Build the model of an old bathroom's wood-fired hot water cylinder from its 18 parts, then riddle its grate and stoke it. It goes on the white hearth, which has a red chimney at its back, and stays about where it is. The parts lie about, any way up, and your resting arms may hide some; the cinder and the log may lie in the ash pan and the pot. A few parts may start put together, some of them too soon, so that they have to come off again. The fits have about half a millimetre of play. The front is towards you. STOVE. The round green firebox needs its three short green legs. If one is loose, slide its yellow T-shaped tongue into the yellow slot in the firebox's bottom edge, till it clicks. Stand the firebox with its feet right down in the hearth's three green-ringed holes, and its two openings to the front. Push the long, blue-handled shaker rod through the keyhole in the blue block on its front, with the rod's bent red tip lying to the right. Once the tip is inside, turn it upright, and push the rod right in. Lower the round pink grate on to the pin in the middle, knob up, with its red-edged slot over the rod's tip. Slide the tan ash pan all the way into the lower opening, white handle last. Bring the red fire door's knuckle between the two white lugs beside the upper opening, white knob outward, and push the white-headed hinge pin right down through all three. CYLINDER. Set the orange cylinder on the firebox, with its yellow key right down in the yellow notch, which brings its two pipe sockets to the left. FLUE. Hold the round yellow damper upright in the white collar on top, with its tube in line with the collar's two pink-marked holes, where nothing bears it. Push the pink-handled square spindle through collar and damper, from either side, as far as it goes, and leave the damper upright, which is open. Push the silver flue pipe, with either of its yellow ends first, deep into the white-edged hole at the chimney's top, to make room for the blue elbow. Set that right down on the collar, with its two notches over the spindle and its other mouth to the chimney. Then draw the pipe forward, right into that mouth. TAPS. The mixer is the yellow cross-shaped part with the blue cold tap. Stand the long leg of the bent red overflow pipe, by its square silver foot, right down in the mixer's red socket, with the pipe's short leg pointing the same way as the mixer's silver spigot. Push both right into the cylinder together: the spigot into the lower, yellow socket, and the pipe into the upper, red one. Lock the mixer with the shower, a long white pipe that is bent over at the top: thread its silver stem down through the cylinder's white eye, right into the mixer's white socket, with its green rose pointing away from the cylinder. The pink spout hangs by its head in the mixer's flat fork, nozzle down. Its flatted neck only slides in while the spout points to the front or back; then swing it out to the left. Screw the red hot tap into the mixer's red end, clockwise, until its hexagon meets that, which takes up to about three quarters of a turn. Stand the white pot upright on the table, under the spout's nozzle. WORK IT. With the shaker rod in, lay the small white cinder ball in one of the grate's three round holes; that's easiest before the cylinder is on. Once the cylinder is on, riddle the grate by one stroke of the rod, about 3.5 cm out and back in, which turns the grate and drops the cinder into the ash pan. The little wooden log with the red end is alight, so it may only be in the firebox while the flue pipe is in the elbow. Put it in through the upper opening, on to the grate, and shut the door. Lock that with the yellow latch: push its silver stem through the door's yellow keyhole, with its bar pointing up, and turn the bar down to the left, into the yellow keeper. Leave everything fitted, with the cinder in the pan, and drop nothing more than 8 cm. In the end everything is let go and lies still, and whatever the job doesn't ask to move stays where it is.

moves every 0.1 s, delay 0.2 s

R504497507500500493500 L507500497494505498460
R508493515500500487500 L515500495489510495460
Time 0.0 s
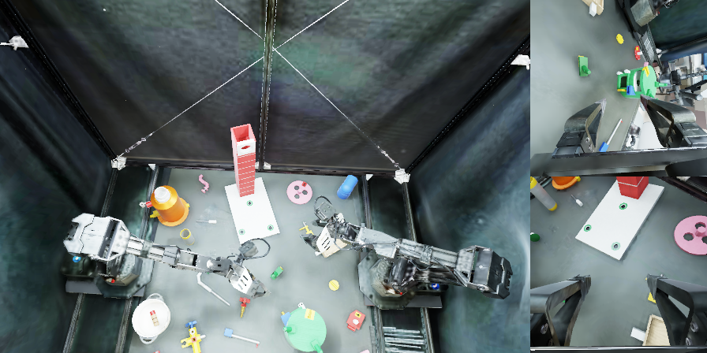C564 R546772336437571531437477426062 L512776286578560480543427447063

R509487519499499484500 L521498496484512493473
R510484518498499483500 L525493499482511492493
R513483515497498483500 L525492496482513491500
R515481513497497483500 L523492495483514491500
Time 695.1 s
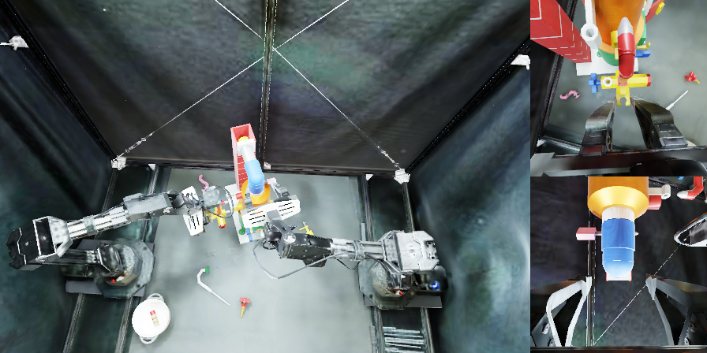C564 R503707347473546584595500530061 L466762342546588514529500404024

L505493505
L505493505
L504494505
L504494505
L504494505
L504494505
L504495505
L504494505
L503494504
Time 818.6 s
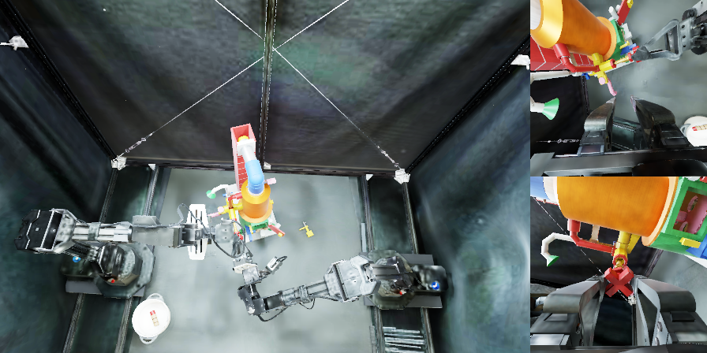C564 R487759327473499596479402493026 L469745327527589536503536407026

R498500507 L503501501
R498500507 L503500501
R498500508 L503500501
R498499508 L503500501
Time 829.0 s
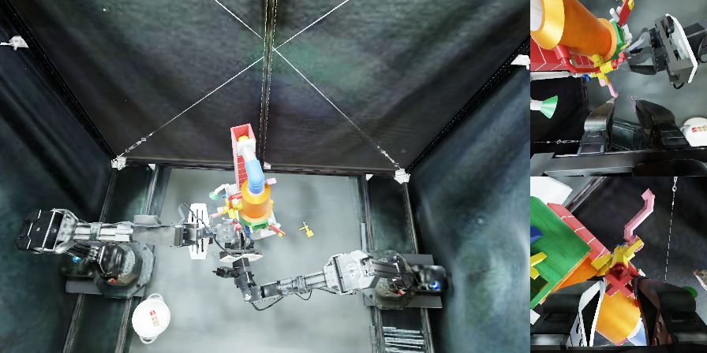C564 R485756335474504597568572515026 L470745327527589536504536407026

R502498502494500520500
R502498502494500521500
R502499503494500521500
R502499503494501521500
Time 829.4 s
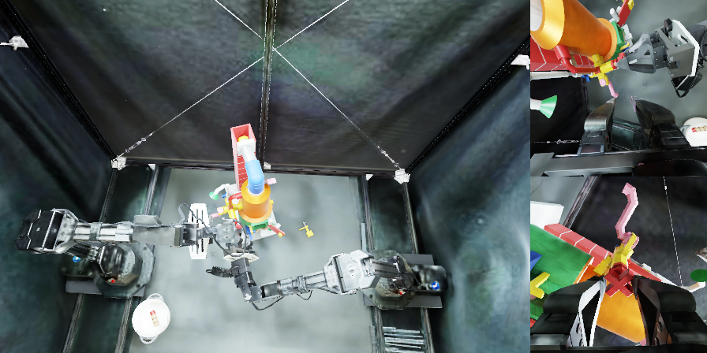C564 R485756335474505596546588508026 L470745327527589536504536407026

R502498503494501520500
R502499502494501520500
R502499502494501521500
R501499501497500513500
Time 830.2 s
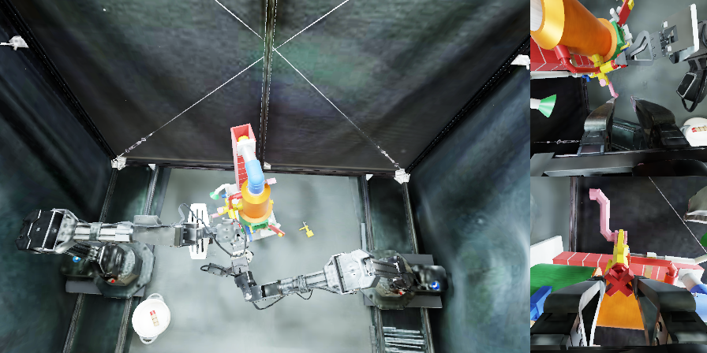C564 R486757336473505596507600497026 L470745327527589536504536407026

hold
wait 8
R501498501497500504500
R502498502494501507500
R502498501492502509500
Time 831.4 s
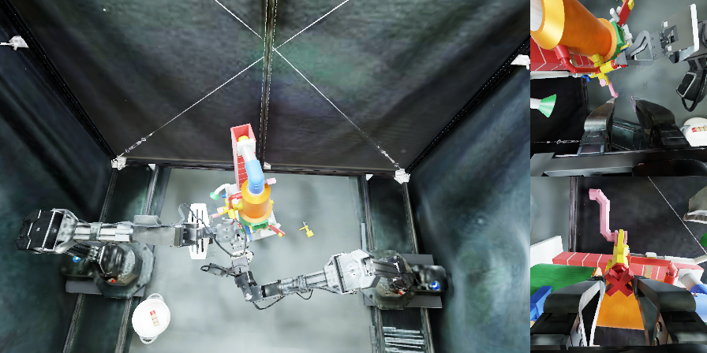C564 R486757336473505596506600497026 L470745327527589536504536407026

R502496502492502509500
R502498502490502513500
R502500501487502516500
R502501502488501518500
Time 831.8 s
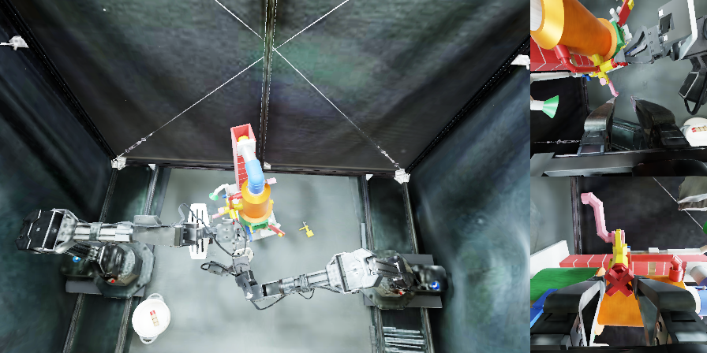C564 R487757336473509596495599489026 L470745327527589536504536407026

R501501501490501519500
R501503501491501520500
R501503501492501520500
R500503501492500520500
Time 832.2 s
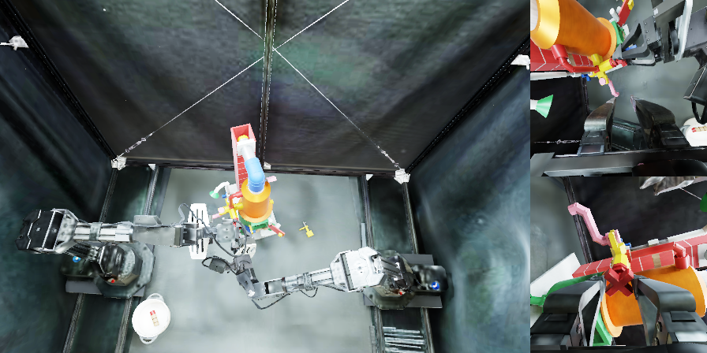C564 R487756336471514595471593477026 L470745327527589536504536407026

R500503501492500520500
R500502501492500520500
R500502501493500520500
R500502501493501520500
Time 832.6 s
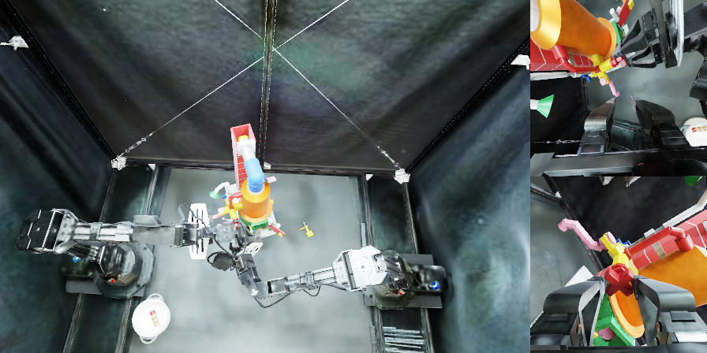C564 R488757336468514594447579469026 L470745327527589536504536407026

R499502501493501520500
R500502502493501520500
R500501501493500520500
R499501502493500520500
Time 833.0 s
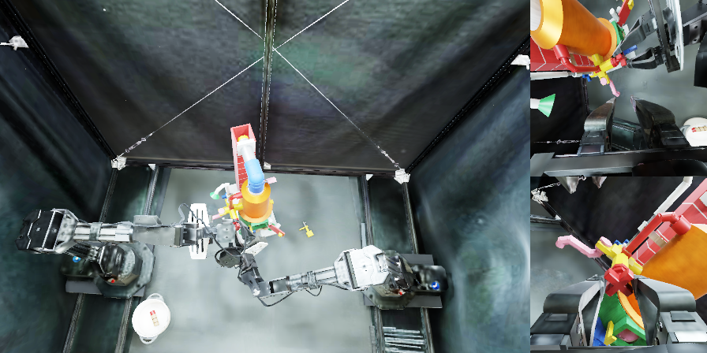C564 R488757336465513593427559464026 L470745327527589536504536407026

R499501501493500520500
R499501501494500520500
R500501502494501520500
R500504502494501517500
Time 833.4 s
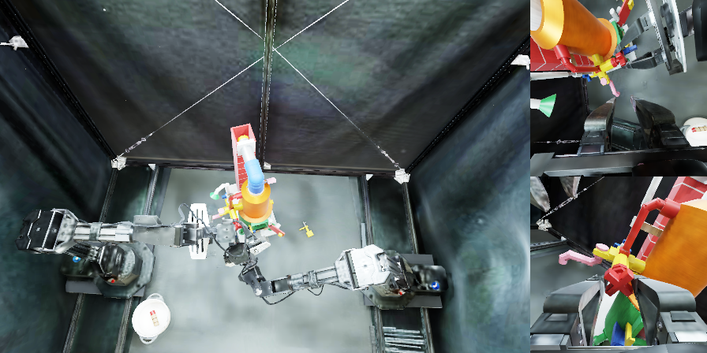C564 R488758336462511592414533460026 L470745327527589536504536407026

R500507501495501515500
R499510501496501511500
R499508500497500506500
R498505499
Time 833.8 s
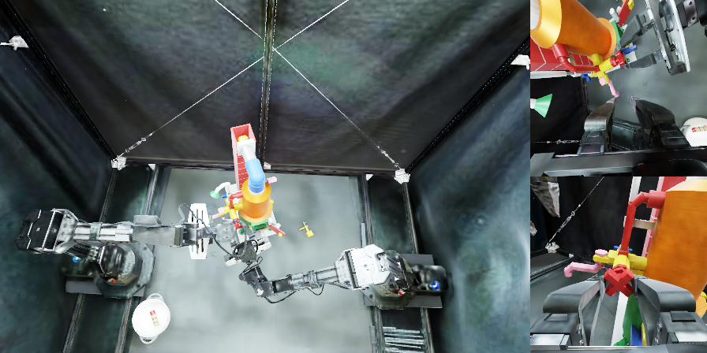C564 R487757337460507591409510460026 L470745327527589536504536407026

R498506498499500500509
R499506499
R499507499
R499507499
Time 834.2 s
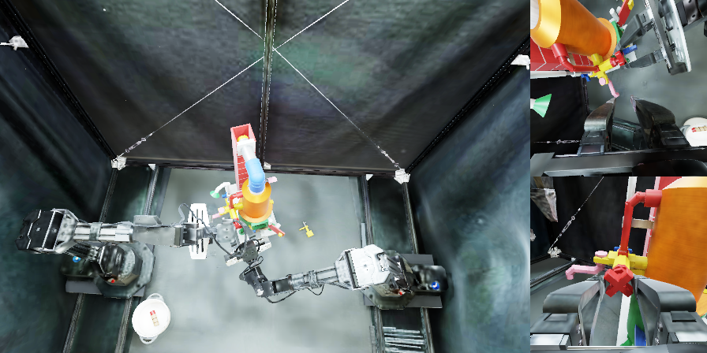C564 R487757337460506591409506460027 L470745327527589536504536407026

R498506499
R499506499
R499507499
R499507499
R498506499
R499505499
R499505499
R499505499
R499505499
R499505499
R499505499
R499505500
R499505499
R499506499
R499506500
R499505499
R499506499
R499505499
R499506499
R499505499
R499506499
R499505499
R500503500499500500490 L509488503500497498500
R502503500 L519477508500495496500
R502501501500501499490 L523473510500493496500
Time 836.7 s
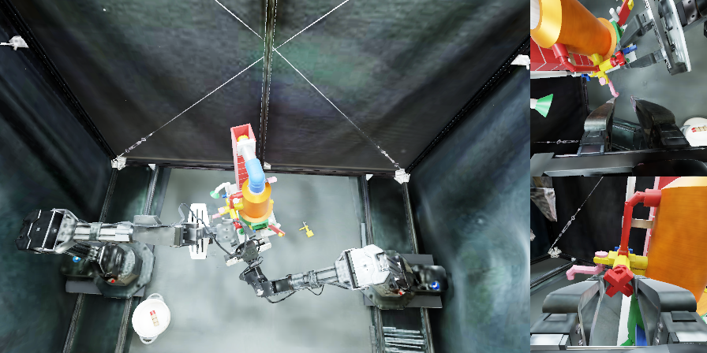C564 R487758337460507591409506460027 L470744327528589536504536407026

R502501500500501499519 L524472512500491496500
R501500500500501500519 L524471512500490496500
R500499500500500500513 L522473512500491497500
R504498491 L521473513500490497500
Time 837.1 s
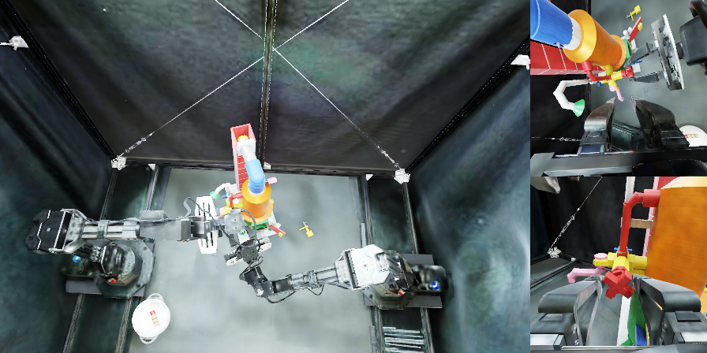C564 R488758337460507592408505460037 L478734330530587538514535407026

R509499483 L523472514500488497500
R510499479 L520476514500488498500
R515500473496500500490 L519478516499486499500
R520500470492501501490 L518479519498483500500
